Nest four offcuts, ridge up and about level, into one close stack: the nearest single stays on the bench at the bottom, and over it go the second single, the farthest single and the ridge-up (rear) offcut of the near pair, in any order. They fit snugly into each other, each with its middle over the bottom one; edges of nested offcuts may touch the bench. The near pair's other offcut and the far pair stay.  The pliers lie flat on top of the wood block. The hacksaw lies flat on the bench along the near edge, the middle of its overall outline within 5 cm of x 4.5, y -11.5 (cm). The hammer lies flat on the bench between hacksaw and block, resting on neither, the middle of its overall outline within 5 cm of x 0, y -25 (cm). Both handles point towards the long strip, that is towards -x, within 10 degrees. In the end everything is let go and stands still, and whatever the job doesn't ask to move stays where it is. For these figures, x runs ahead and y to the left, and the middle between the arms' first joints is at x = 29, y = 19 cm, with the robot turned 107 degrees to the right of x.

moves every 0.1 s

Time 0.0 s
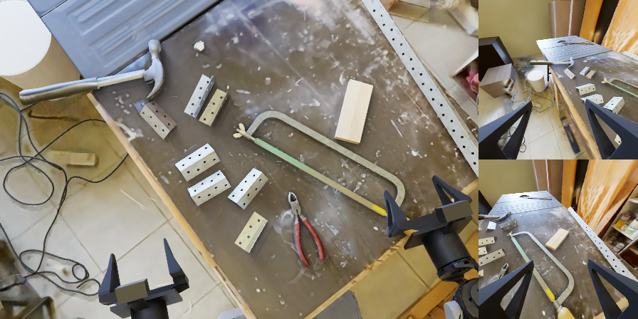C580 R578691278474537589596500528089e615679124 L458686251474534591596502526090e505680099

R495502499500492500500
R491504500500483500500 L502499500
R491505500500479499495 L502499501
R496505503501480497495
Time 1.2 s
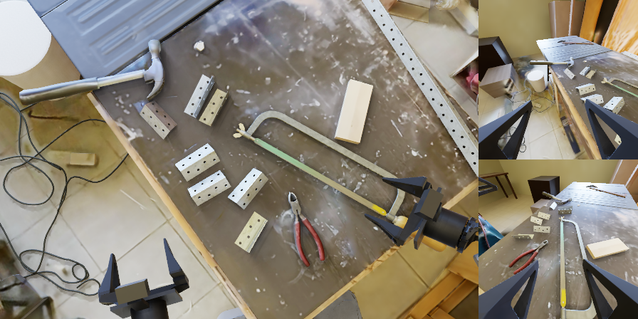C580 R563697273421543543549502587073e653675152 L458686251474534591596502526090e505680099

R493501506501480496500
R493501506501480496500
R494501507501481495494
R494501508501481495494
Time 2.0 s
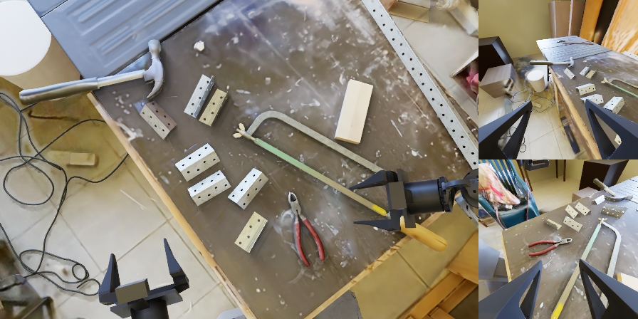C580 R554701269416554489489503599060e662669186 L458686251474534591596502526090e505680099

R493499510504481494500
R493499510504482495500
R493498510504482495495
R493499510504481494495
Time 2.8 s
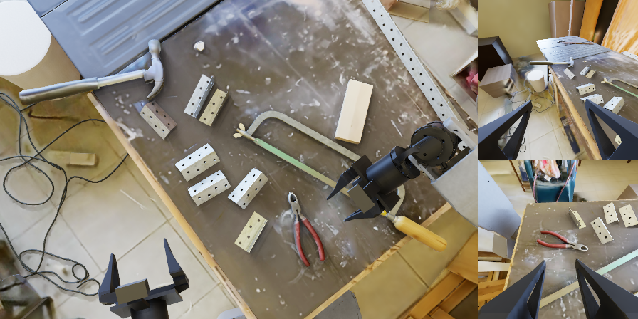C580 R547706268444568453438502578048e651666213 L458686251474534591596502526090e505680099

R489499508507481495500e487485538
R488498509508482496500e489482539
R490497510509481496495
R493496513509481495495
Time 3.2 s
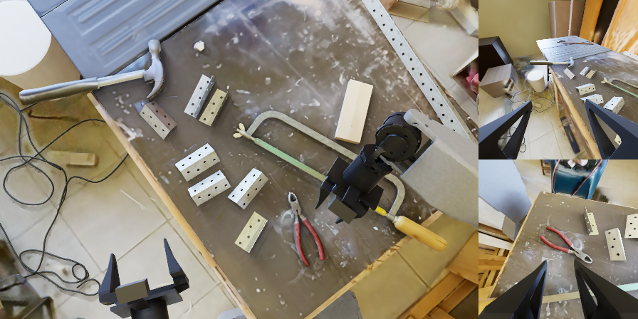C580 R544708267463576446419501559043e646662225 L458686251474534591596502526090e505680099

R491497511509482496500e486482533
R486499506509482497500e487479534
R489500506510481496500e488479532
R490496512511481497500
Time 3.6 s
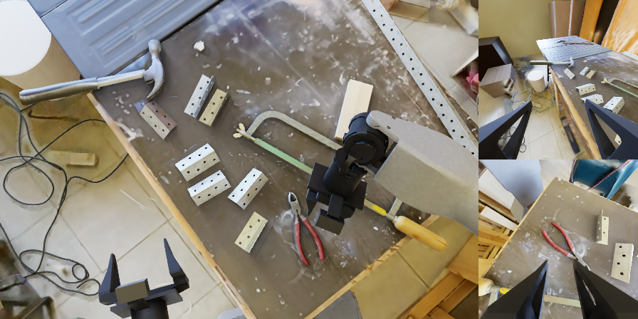C580 R540710265482583447406502535042e641656235 L458686251474534591596502526090e505680099

R489494514511482499500
R487497508511482499500e486482524
R488502503510481499500e489479525
R490501506512481499500e490478525
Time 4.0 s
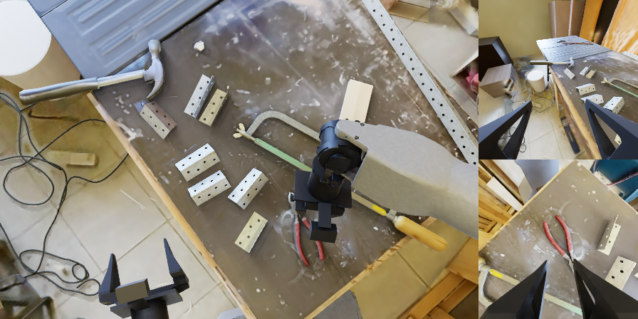C580 R537713265497589455401502510042e636652243 L458686251474534591596502526090e505680099

R489496512513482500500
R487494512512482502500
R488500506511482502500e492484516
R490504502511482502500e494482516
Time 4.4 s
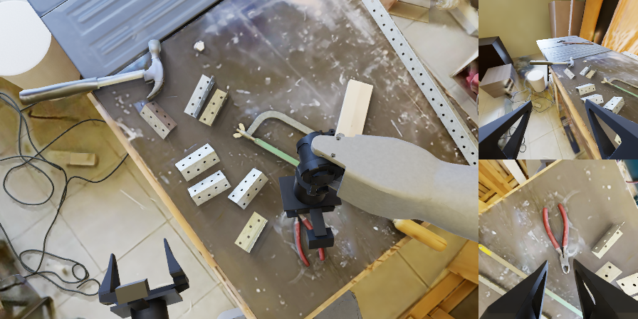C580 R533713267503595468401500489042e632648248 L458686251474534591596502526090e505680099

R494505505512482502500
R493500512512484504500
R495498508507490503500
R498502503502496501500e500488509
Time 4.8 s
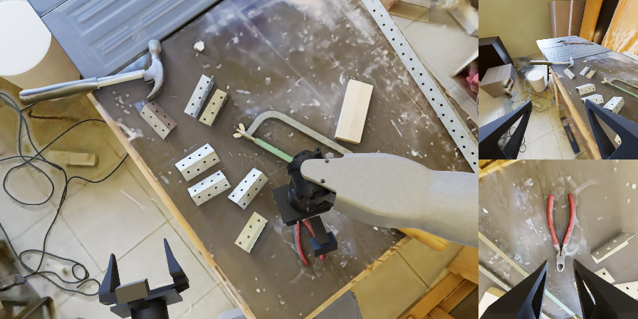C580 R532716267506598482406500467042e632645250 L458686251474534591596502526090e505680099

R499504503e499487510
R500502508
R498499513
R499503509
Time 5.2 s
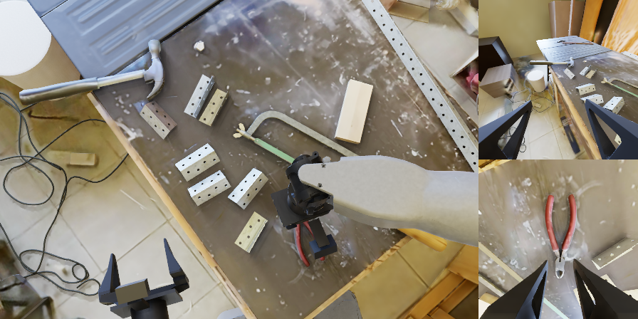C580 R532719267506598482406500466042e631643252 L458686251474534591596502526090e505680099

R499502505
R499499504
R499498504
R499498504
R499498504
R499498504
R499499504
R499499502
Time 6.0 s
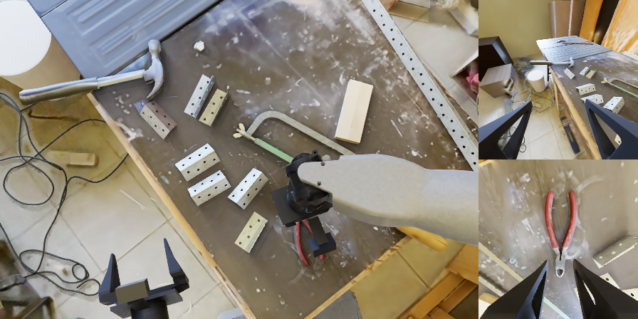C580 R531719268506598483406500467042e631643252 L458686251474534591596502526090e505680099

hold
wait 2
R499505503500501500500
R498510506
R498512505
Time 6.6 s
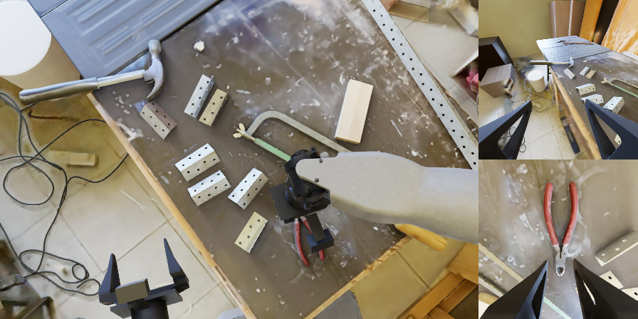C580 R531721270506598483405500467042e630643252 L458686251474534591596502526090e505680099

R499511501
R500508498
R501506499
R501505499
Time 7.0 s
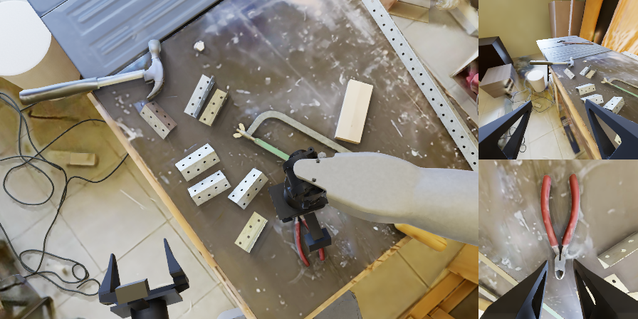C580 R530723270505598483405500467042e629644251 L458686251474534591596502526090e505680099

R500504500
R500503499500501500460e500496503
R500502499500501500460e500496503
R501500500500501500474
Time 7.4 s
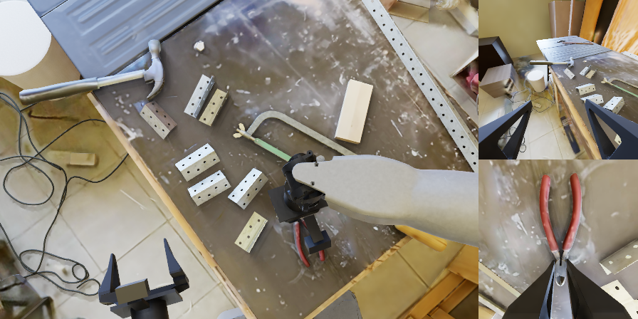C580 R531725269506598483406500467019e629644252 L458686251474534591596502526090e505680099

R501499501500501500482
R501499501500501500482
R500499501500500500482
R500486501
R500473501
R507464516501505500490
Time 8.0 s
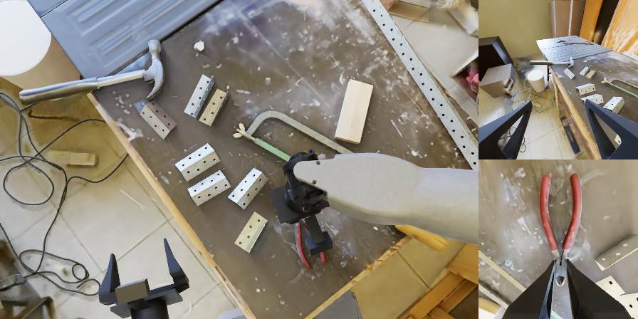C580 R531720269506598482405500468019e630642253 L458686251474534591596502526090e505680099

R515462532501510501490
R522476540501511500490
R525490541501510499490
R523498535501509499490
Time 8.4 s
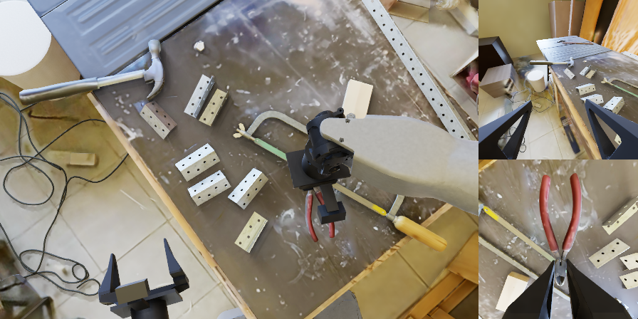C580 R538711284503598483402500482019e635636255 L458686251474534591596502526090e505680099

R521499532500508499490
R519499531500508500490e506489504
R518498534500508501490e504489504
R513496525501505500490
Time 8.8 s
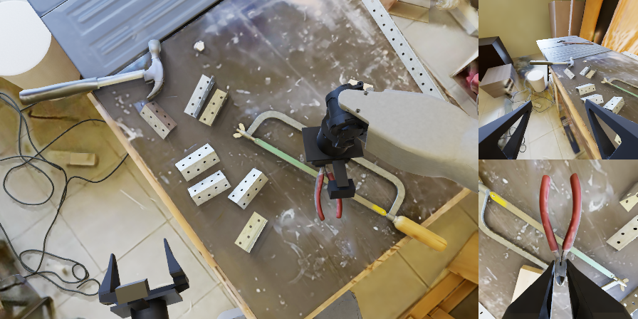C580 R545712295501598482400500492019e637633255 L458686251474534591596502526090e505680099

R514497525501505500490
R515499526500506500490
R517499532499508500490
R519497536500508500490
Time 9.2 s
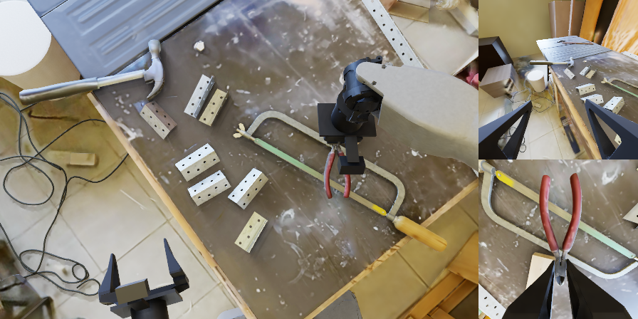C580 R551712305500598482400501502019e638632256 L458686251474534591596502526090e505680099

R517496536501508500490
R517497535501508500490
R517498534500508501490
R516498533500508501490
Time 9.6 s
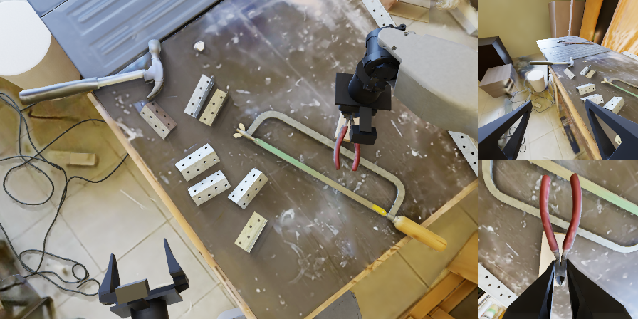C580 R558712317499598482401501512019e637631257 L458686251474534591596502526090e505680099

R516498534500508500490
R509498521500504500490
R505499518500503501490
R505501517500504501490
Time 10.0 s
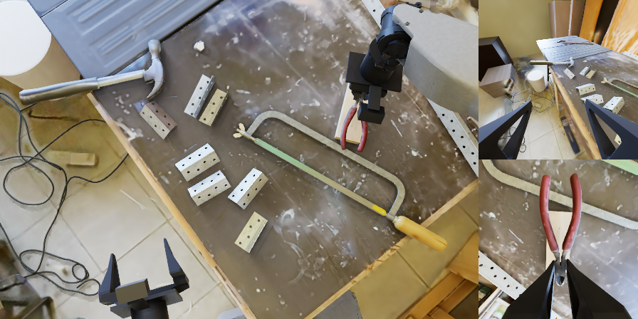C580 R564712327497598482402501521019e634630258 L458686251474534591596502526090e505680099

R507503519500505501490
R507501517501504500490
R505501514501503500490
R503499511
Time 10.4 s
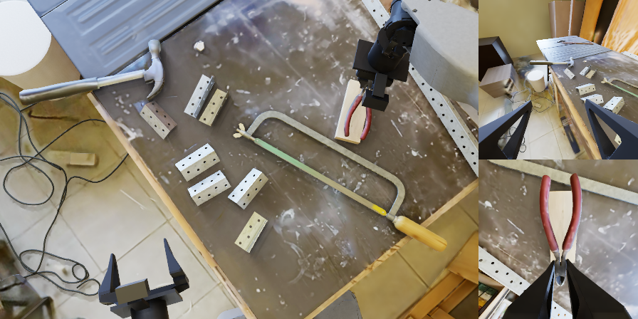C580 R568714334497598483404502527019e632630259 L458686251474534591596502526090e505680099

R498501506
R497503503
R497506502
R498507500
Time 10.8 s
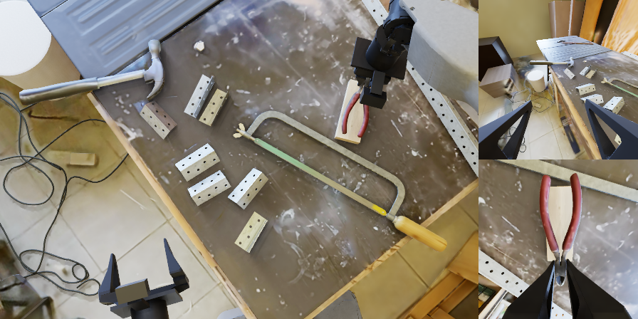C580 R567715335496599483404500527019e630630259 L458686251474534591596502526090e505680099

R499509499
R500506499
R499503499
hold
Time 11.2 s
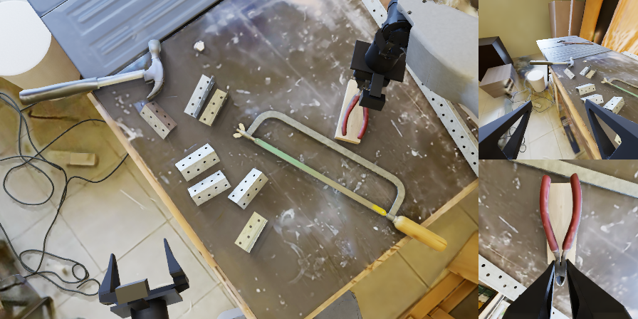C580 R568718334496598483404501527019e629631259 L458686251474534591596502526090e505680099

hold
hold
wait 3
R500500501500501500490
R500502502500502500490
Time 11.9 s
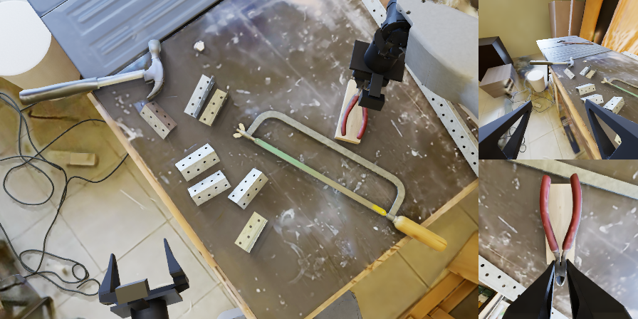C580 R567718335496598483404501527019e629632259 L458686251474534591596502526090e505680099

R500505502
R500507501
R500507499
R500506498
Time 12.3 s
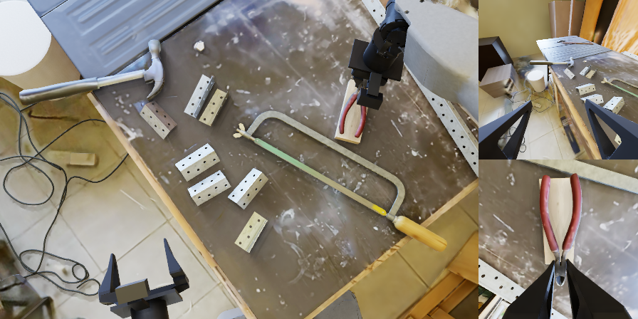C580 R567719336496599484404500528019e628632259 L458686251474534591596502526090e505680099

R501505498499501500517
R501503498499500500517
R501502498499500500516
R501503498
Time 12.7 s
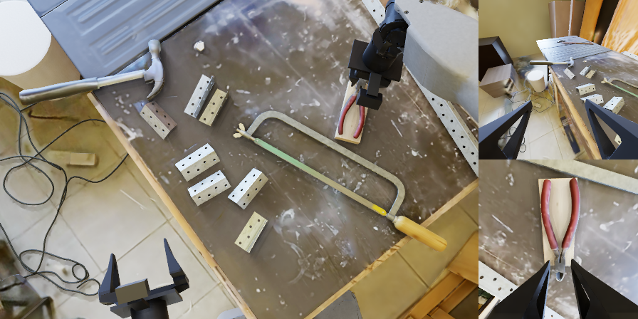C580 R567719335495598483404500528035e628632259 L458686251474534591596502526090e505680099

R501503498
R501502498
R501501499
R501489500
R501477500
R500476497500508500500
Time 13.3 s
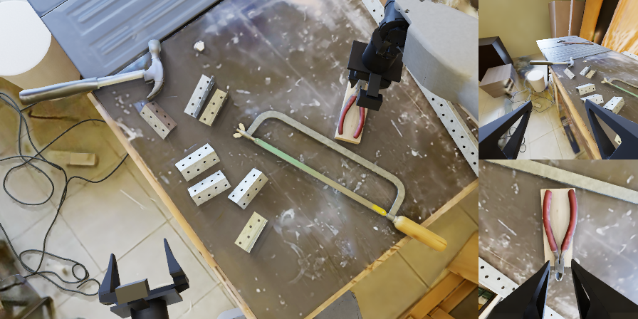C580 R566717334496598481404501527035e628632259 L458686251474534591596502526090e505680099

R502480497500517501500
R505491489499520501500
R506498485498519500500
R506504480497519499500
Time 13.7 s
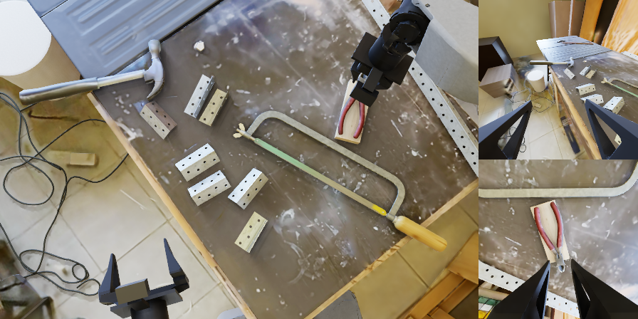C580 R565709332489598484414498551035e635630258 L458686251474534591596502526090e505680099

R505504480497520500500
R503502481498519501500
R504501484499519501500
R504502483499520501500
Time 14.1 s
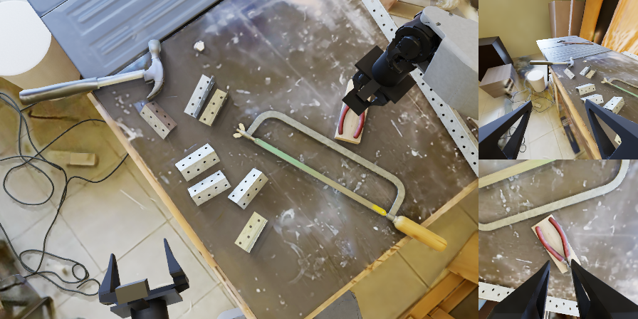C580 R565710324483597485434500575035e643632253 L458686251474534591596502526090e505680099

R504502482498520501500
R504503481498519501500
R504503482499519501500
R503503482499519502500
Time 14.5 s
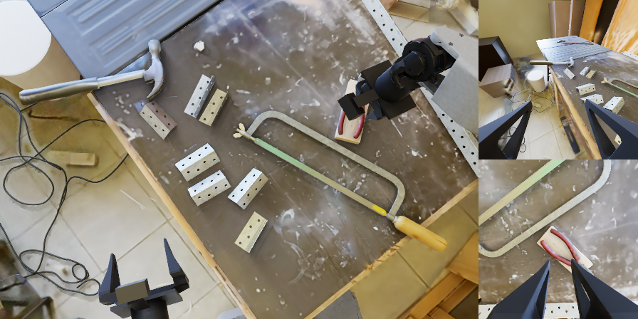C580 R564710319478597489454500589035e650634249 L458686251474534591596502526090e505680099

R504503482498519502500
R505504481498519501500
R504503481499519501500
R503503481499519501500
